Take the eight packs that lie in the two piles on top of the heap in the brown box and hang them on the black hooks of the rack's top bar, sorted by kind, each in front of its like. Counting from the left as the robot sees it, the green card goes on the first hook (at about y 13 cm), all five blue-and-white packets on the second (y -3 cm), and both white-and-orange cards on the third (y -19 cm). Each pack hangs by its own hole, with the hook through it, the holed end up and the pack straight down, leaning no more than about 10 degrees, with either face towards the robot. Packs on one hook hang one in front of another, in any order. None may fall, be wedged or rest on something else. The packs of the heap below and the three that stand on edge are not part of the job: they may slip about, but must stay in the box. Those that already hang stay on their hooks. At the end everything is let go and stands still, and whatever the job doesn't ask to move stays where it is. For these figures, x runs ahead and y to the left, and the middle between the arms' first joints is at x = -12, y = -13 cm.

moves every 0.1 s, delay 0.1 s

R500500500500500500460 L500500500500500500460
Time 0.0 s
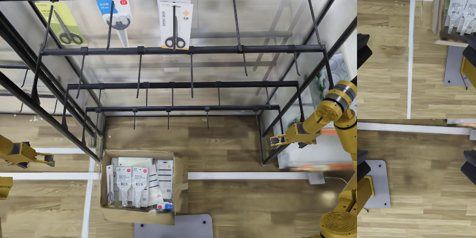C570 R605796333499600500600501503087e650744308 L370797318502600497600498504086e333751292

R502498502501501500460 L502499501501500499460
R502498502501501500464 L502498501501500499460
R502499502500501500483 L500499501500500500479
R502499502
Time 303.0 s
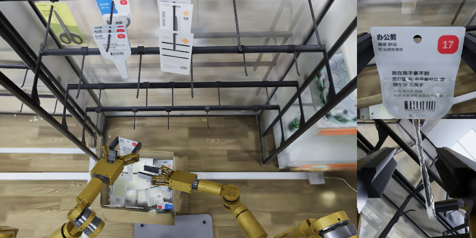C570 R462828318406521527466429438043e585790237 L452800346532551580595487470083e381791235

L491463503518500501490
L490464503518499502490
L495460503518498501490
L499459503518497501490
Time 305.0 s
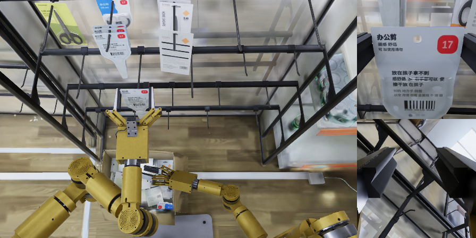C570 R462828318406521527466429438043e585790237 L469701359497512599600500503083e429728302

L487436501498499500490
L486436502
L485437501499500499490
L484441501498500499490
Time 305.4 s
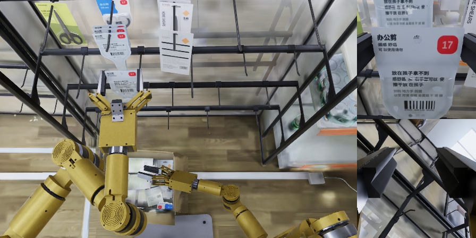C570 R462828318406521527466429438043e585790237 L463675360497516599600501503083e428698306

L484440501498499499490
L490464500e489462497
L496486499e492483500
L497496501
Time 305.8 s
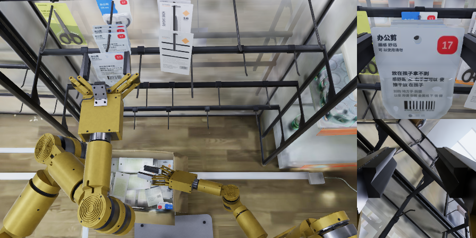C570 R462828318406521527466429438043e585790237 L460664361496518598600500504083e425685305

hold
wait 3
L500500501
L500501502
L500501502
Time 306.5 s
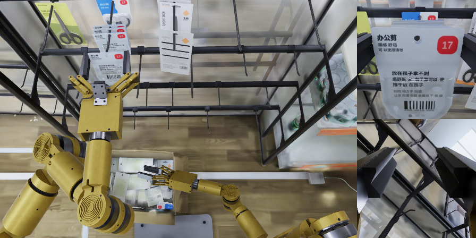C570 R462828318406521527466429438043e585790237 L460663361496518598600500504083e424684305

L500501502e487489503
L499500503e484485503
L495496503
L498498503
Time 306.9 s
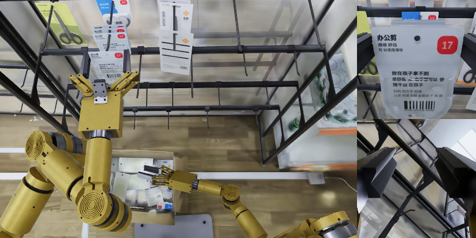C570 R462828318406521527466429438043e585790237 L460663362496518598600500504083e421681306

L500500502
L499501502e488488501
L500501503e485485501
L496496503
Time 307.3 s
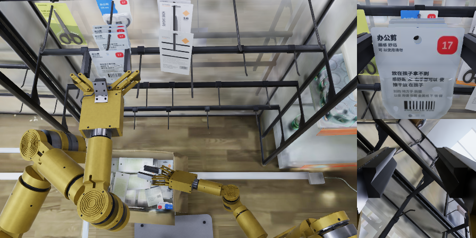C570 R462828318406521527466429438043e585790237 L460664363496518598600500504083e419679306

L498499502
L499501502
L500500503e488489500
L500500503e486486499
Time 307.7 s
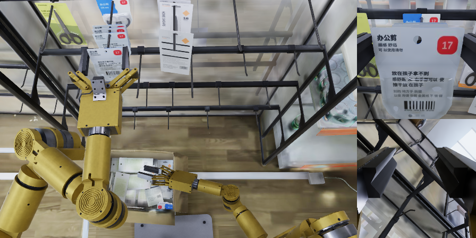C570 R462828318406521527466429438043e585790237 L460665364496519598600500504083e416677306

L496497503
L498499502
L500501502
L500501502e490490499
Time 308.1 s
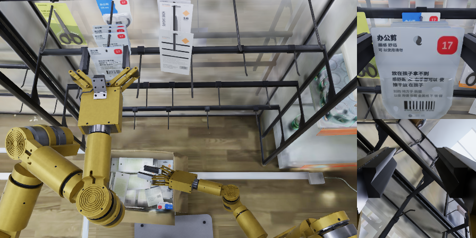C570 R462828318406521527466429438043e585790237 L460664365496518598600501504083e413673306

L500501502e488487498
L497497503
L499500503
L500501502
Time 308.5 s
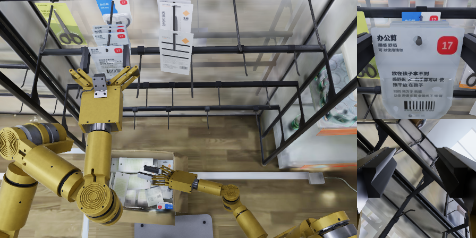C570 R462828318406521527466429438043e585790237 L460665366496518598600501504083e411671306

L500501502e492492499
L499501502e491491498
L497498502
L499500503
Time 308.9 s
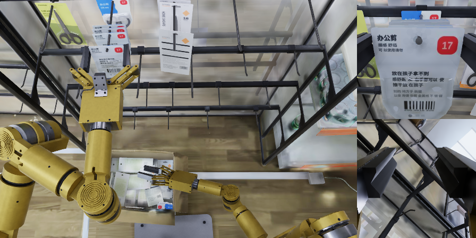C570 R462828318406521527466429438043e585790237 L460665367496518598600501504083e409669305

L500501503
L500501502
L500501502e493493498
L499501502e492492498
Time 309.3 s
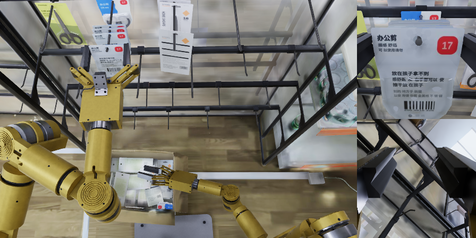C570 R462828318406521527466429438043e585790237 L460666368496518598600500504083e408669305

L498498502
L500500503
L499501503
L499501502
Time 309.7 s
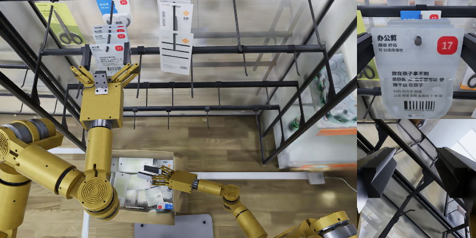C570 R462828318406521527466429438043e585790237 L460666369496518598600501504083e407667305

hold
L500500500
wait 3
L500500500500500500514
L500500500500500500509
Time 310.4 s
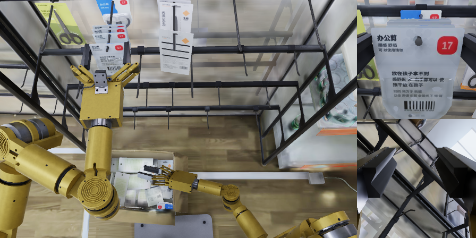C570 R462828318406521527466429438043e585790237 L460666369496518598600500504086e407667305

L500500500500500500507
hold
hold
hold
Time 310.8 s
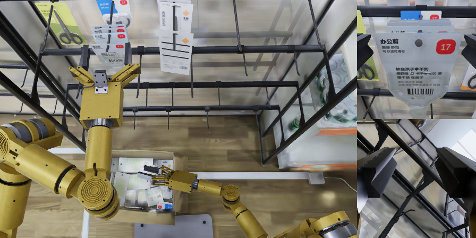C570 R462828318406521527466429438043e585790237 L460666369496518598600500504090e407667305

hold
L501499494502500500500
L501499488505500500500
L503499486506501501500
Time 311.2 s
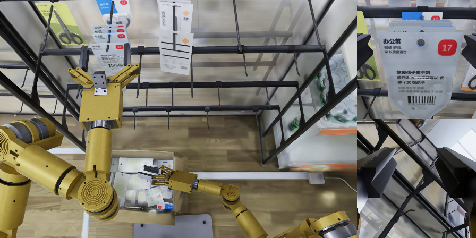C570 R462828318406521527466429438043e585790237 L459665366496514599600499505090e407667305

L503499486506501501500
L502499485506500501500e504494494
L503499485506500501500e504492493
L502496488505500501500
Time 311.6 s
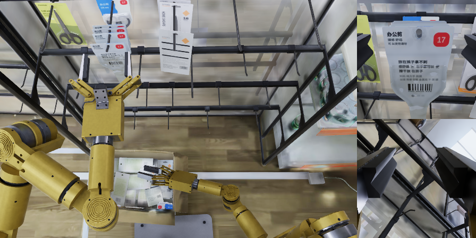C570 R462828318406521527466429438043e585790237 L460665361496506600600500504090e409667304

L502498495502501501460
L501500499501501500460
L500500501500500500460
L500500501500500500474e496489494
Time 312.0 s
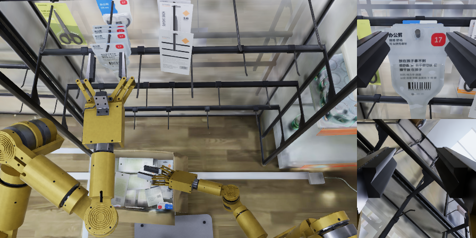C570 R462828318406521527466429438043e585790237 L460664359496504600600500504044e409665303

L500500501500500500491e495487493
L498497501
L499499505
L499500509
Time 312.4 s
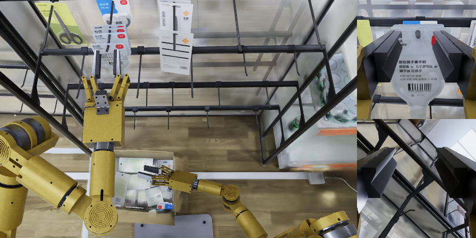C570 R462828318406521527466429438043e585790237 L460664361496504600600500504034e408663302

L499500511
L499500511
L498500511
L498500511
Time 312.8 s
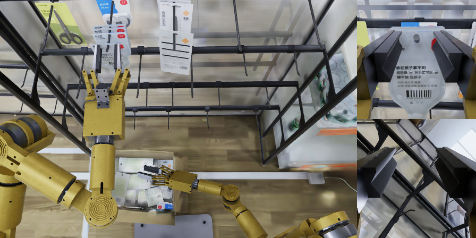C570 R462828318406521527466429438043e585790237 L460664365497503600600500503034e406664303

L498501510
L498501510
L499501510
L499501510
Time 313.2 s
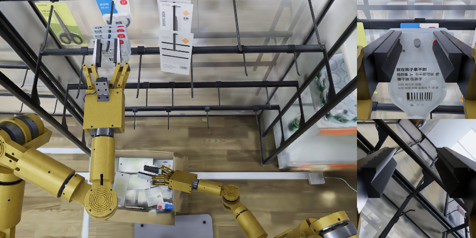C570 R462828318406521527466429438043e585790237 L460664369497503600600500503034e404664304

L499499500
L500497491
L502495487
L502496486
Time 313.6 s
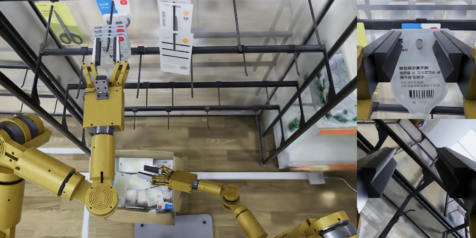C570 R462828318406521527466429438043e585790237 L459664368496504600600500504034e405664304

L502496486
L502496487
L502496490
L503486479
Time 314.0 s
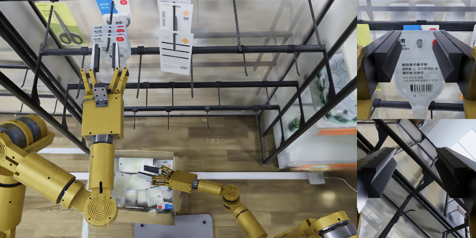C570 R462828318406521527466429438043e585790237 L460662363496504600600500504034e407661301

L503477467
L504482477
L503493492e501491492
Le498495496
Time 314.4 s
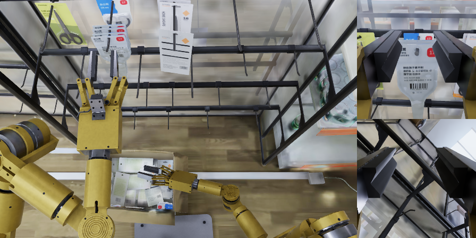C570 R462828318406521527466429438043e585790237 L461657354496504600600500504034e409657297

hold
hold
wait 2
R509503503502500500500e505501501
R533511510507499498500e520504502
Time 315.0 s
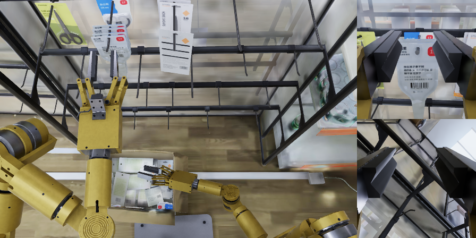C570 R464828318406520527467431436043e590791237 L460656354496504600600500504034e409657296

R563518517513498495500e538507504
R588519524520498492500e555507505
R601512526525496491500e565503506
R604499523528494490500e569498509
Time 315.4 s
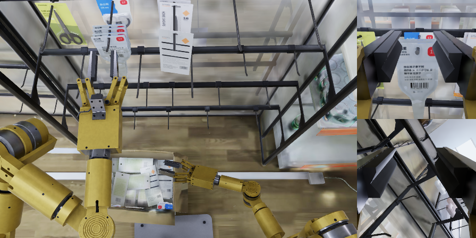C570 R494832326406521529465453419043e606792238 L460656354496504600600500504034e409657296

R597486520529493491500e568493510
R580479513528492492500e560489510
R560479508522493494500e547488509
R535485503513495496500e529491506
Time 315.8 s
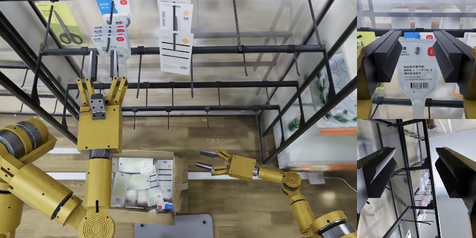C570 R527824331406520527471492405043e627790241 L460656354496504600600500504034e409657296

R514495501505498498500e512496503
R503500500
hold
hold
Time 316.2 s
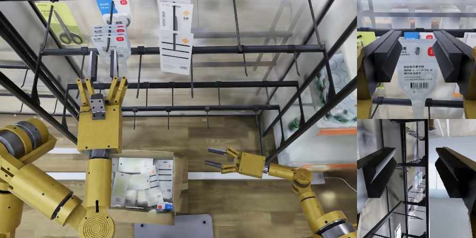C570 R531822332406520527472498404043e632788242 L460656354496504600600500504034e409657297

hold
L502504501499501501500e500502502
L510517504496504504500e501509507
L520533507491508507500e501517514
L529550509487511510500e502526520
L536562507484515512500e502535524
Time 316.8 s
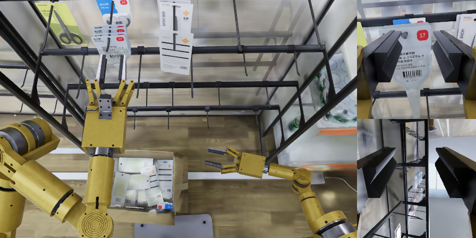C570 R531822332406520527472498404043e632788242 L468668356505514599599511493034e409664301

L541572502482519513500e502543526
L544578496481521512500e501551527
L545580490481523511500e501557525
L544579483482525510500e499562522
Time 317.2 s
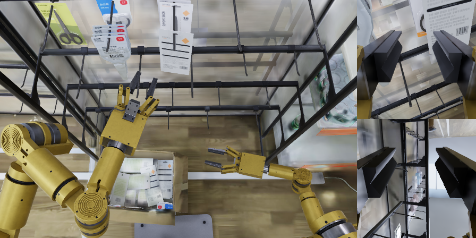C570 R531822332406520527472498404043e632788242 L487698354529542586588524459034e410682311

L542574476484526507500e498565517
L537566473485525504500e497566512
L532558472487524502500e496564507
L528549472489522500500e496561502
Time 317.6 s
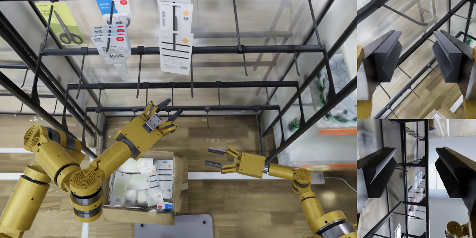C570 R531822332406520527472498404043e632788242 L503724343553560560563520425034e409707316

L522540475491518498500e496556497
L517531479493515497500e496549495
L512524483494512497500e496540494
L508517488496508497500e497529494
